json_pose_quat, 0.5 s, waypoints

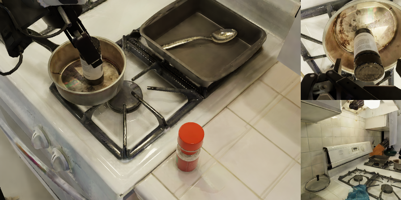R 493 -49 111, 27 -3 -96, 6 100 -1, 89. Camera 325 -544 659, 31 49 -82, 85 -53 0
{"arm": {"position": [0.493, -0.049, 0.111], "rotation": [0.135, 0.028, 0.990, -0.010], "gripper": 0.089}}

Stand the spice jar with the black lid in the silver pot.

{"arm": {"position": [0.463, -0.046, 0.201], "rotation": [0.128, 0.029, 0.991, -0.003]}}
